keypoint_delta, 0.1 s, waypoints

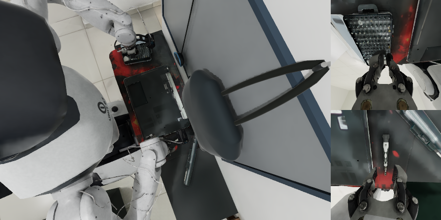R 14 909 -29, 26 96 10, 36 0 -93, 43. L -171 902 449, 0 100 0, 19 0 -98, 2. Camera 967, 0 99 16, 100 0 0

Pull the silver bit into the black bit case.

R499501501499500503502499494 L500502500499500504501500496
